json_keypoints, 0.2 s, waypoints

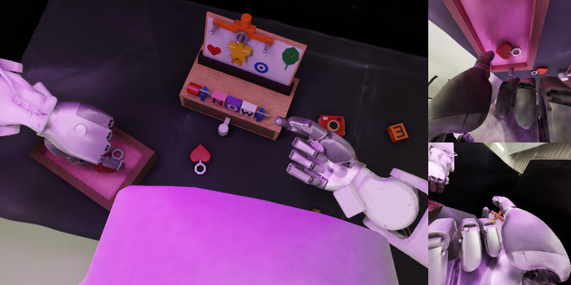R 399 -51 211, 16 81 57, -16 -55 82, 23, tips -47 -79 198, -44 -109 196, -26 -77 97, -6 -78 92, 12 -86 82. L 296 275 91, 0 0 -100, 17 -99 0, 52, tips -52 66 197, -50 131 198, -27 81 94, -5 83 90, 13 89 80. Camera 174 24 794, 27 6 -96, 21 -98 0
{"right": {"points": [379.8, -148.2, 142.6, 402.4, -39.4, 192.8, 395.6, -63.0, 228.4], "thumb": [-46.8, -79.3, 197.5], "index": [-43.7, -109.1, 195.9], "middle": [-26.2, -77.0, 96.6], "ring": [-6.3, -78.5, 91.7], "little": [12.2, -85.6, 82.5]}, "left": {"points": [296.0, 274.0, 210.8, 302.7, 238.9, 90.6, 290.3, 310.2, 90.9], "thumb": [-52.5, 66.2, 197.1], "index": [-50.4, 130.7, 197.6], "middle": [-27.1, 80.9, 94.5], "ring": [-5.3, 82.9, 90.2], "little": [12.6, 89.0, 79.6]}}

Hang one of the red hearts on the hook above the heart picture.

{"right": {"points": [379.8, -148.3, 142.7, 402.6, -39.2, 192.3, 395.6, -63.5, 229.0], "thumb": [-46.7, -79.4, 197.5], "index": [-43.5, -108.6, 195.7]}, "left": {"points": [296.9, 274.1, 203.9, 303.9, 238.1, 83.8, 291.3, 311.0, 84.0], "thumb": [-52.4, 66.4, 197.1], "index": [-50.3, 130.4, 197.5], "middle": [-27.1, 80.9, 94.4]}}
